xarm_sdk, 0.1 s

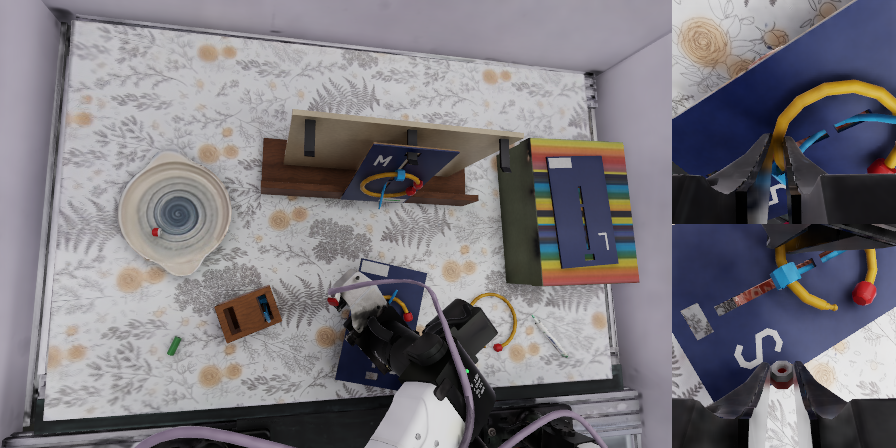R 139 -24 100, 68 46 -57, 70 -63 33, 14. L 207 39 91, 19 20 -96, 69 -73 -1, 7. Camera 315 218 702, 12 -19 -97, -1 -98 19
right.set_servo_cartesian([138.9, -24.0, 100.0, 150.1, -49.1, 71.6])
right.set_gripper_position(128)
left.set_servo_cartesian([206.8, 39.2, 90.7, -179.2, -15.9, 43.1])
left.set_gripper_position(67)

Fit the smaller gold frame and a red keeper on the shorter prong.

right.set_servo_cartesian([146.8, -14.1, 116.3, 141.7, -41.5, 87.1])
right.set_gripper_position(0)
left.set_servo_cartesian([211.8, 45.3, 97.6, -181.3, -16.2, 37.7])
left.set_gripper_position(0)
